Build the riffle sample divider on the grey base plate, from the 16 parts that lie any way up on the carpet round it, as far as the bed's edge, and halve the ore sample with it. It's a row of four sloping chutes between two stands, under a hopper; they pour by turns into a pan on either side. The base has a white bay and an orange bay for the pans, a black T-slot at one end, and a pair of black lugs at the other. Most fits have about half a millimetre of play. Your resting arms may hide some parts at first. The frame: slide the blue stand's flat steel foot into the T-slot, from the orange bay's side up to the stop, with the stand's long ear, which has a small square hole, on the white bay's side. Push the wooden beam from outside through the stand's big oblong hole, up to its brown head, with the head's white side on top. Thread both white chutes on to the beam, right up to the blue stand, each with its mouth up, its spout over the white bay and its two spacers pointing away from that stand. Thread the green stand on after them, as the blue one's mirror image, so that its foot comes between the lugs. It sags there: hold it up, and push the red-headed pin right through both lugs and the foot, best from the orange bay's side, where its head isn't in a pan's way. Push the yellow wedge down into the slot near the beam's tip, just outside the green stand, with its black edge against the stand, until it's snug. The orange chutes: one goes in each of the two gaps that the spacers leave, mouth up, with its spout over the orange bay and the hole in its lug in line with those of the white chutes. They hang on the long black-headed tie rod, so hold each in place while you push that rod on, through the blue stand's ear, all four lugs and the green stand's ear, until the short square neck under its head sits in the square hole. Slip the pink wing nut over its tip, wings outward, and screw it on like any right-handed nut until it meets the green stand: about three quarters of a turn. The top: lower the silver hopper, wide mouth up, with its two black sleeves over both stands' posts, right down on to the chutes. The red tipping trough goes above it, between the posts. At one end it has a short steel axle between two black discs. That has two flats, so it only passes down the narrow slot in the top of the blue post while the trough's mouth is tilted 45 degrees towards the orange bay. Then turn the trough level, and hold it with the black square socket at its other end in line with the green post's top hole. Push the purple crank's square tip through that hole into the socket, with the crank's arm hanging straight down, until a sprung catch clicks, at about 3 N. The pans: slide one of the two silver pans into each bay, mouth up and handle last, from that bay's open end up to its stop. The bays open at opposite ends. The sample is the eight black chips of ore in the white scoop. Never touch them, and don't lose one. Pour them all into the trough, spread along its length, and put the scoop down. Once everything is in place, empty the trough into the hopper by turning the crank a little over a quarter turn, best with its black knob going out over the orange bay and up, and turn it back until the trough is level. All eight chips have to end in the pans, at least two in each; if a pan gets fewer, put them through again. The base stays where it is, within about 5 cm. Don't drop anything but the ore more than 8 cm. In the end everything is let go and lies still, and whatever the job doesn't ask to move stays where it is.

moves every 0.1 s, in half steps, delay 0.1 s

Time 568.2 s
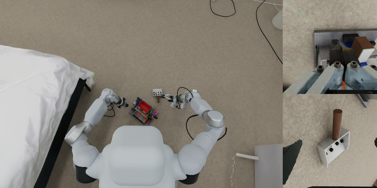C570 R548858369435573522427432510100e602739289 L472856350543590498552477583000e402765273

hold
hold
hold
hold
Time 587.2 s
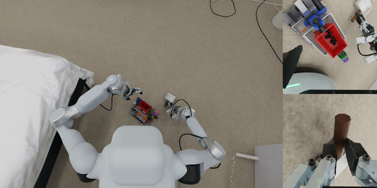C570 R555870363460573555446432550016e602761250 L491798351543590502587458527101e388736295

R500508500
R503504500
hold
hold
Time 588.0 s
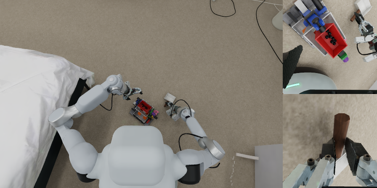C570 R555871363460573555446432550027e601761251 L491798351543590502587458527101e388736295

hold
hold
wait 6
R513478482
R526456464
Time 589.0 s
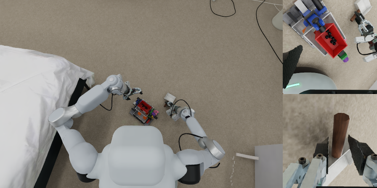C570 R556869362459573555446432550030e603760248 L491798351543590502587458527101e388736295

R514442442508498512510
R489438428516494523510
R478454422516492523507
R476464431516494523500
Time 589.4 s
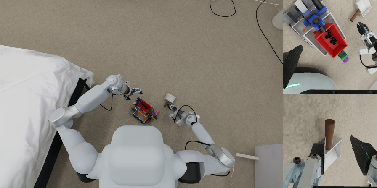C570 R556858350449562560453422541039e611754238 L491798351543590502587458527101e388736295

R476472451514496517500
R480478447512496516500
R476466446516494523500
R482478449512494519500
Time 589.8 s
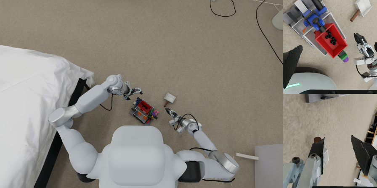C570 R550849340438544565466410528039e613751231 L491798351543590502587458527101e388736295

R484482449511494517500
R477472444515494522500
R482482446511496517500
R480484444511496517500
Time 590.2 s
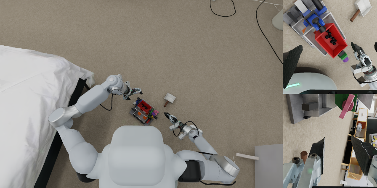C570 R545844330430529565477404518039e612751227 L491798351543590502587458527101e388736295

R479474449515496519500
R480482450511496517500
R491494470505498509500
R495494477504498507500
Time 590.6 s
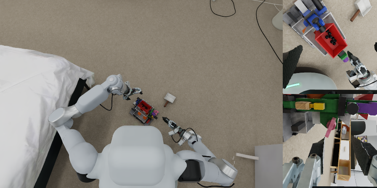C570 R541839322426515565488401509039e610753225 L491798351543590502587458527101e388736295

R491488476507498510500
R489494471505498509500
R492496477506498506500
R495496483504498504500
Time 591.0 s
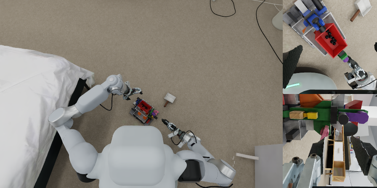C570 R539836318424507564495400504039e609754224 L491798351543590502587458527101e388736295

R495496486501500504500
R495496486501500504500
R495494486504498504500
R495496486504498504500
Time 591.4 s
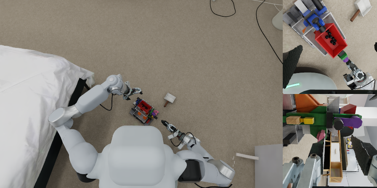C570 R538835315423502564498400501039e608755224 L491798351543590502587458527101e388736295

R497498491
hold
hold
hold
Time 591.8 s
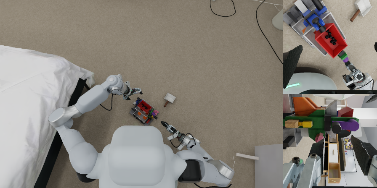C570 R538834314423501563499400501039e607756224 L491798351543590502587458527101e388736295

hold
R484500512500500500493
R470500523500500500492
R468494525501500501494
R474492522
R480496519
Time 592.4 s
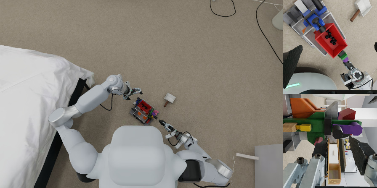C570 R533835318423502563499400501033e606757225 L491798351543590502587458527101e388736295

R480496519
R484496515
R488496511
R490498512
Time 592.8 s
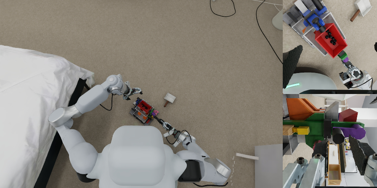C570 R530834320423502563499400501033e605758226 L491798351543590502587458527101e388736295

R488498514
R487498512
R488498511
R493496507
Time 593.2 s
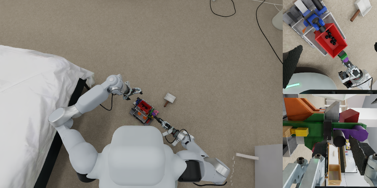C570 R527835322423502563499400501033e604759226 L491798351543590502587458527101e388736295

R497496506
hold
hold
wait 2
R500500503500500500475
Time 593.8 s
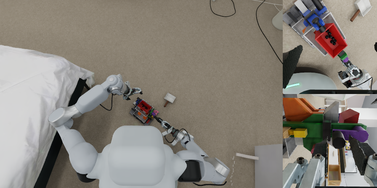C570 R527834323423501563499400501033e604759226 L491798351543590502587458527101e388736295

R499500501500500500475
R500500500500500500483
R500500500500500500491
R500500500500500500491
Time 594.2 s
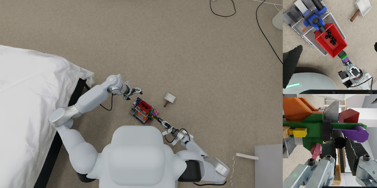C570 R527834323423501563499400501017e604759226 L491798351543590502587458527101e388736295

R500500500500500500491
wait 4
R493498493
R489496486
R486494480
R485492481
R488492484
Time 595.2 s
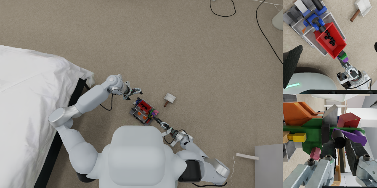C570 R525833320423502564499400501017e604759225 L491798351543590502587458527101e388736295

R490490487
R492490488
R493490490
R495488491
